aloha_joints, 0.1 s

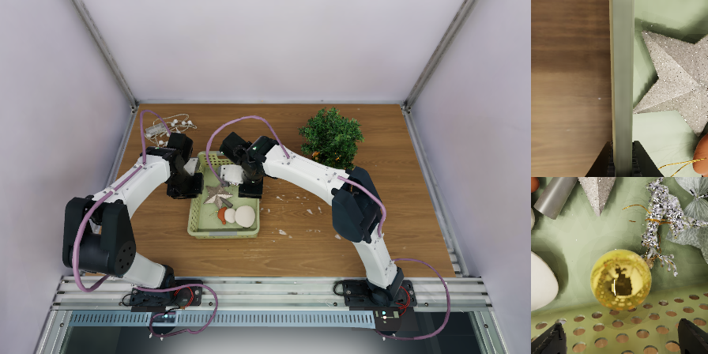R joints 53 125 111 -62 4 -36, 303 71 90, 20 15 -97, 98 -4 20, 58. L joints -9 89 60 -53 4 -11, 284 246 69, 12 -10 -99, 2 -99 10, 6. Camera -112 19 849, 51 0 -86, 0 -100 0
[-0.160, 1.546, 1.039, -0.928, 0.074, -0.187, 0.07, 0.917, 2.176, 1.930, -1.076, 0.073, -0.636, 0.66]

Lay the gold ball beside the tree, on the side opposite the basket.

[-0.171, 1.504, 1.005, -0.919, 0.071, -0.268, 0.00, 0.933, 2.104, 1.848, -1.019, 0.104, -0.680, 0.67]
